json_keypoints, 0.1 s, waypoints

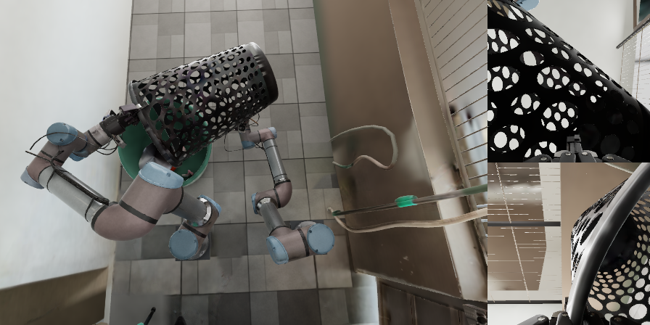R -526 -390 781, -58 81 -2, 0 -2 -100, 8. L -666 -7 449, 4 2 100, 11 99 -2, 0. Camera -41 -32 1731, -25 1 -97, 4 100 0
{"right": {"points": [-455.9, -487.9, 782.8, -526.0, -390.2, 794.6, -525.9, -390.7, 767.0]}, "left": {"points": [-670.9, -9.0, 328.9, -664.9, 2.9, 448.6, -667.1, -17.0, 449.0]}}

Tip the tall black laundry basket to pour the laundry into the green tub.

{"right": {"points": [-508.3, -419.9, 881.4, -553.8, -311.2, 856.9, -553.2, -317.1, 837.8]}, "left": {"points": [-600.0, -16.5, 293.4, -585.3, 0.4, 411.7, -587.3, -19.7, 413.1]}}
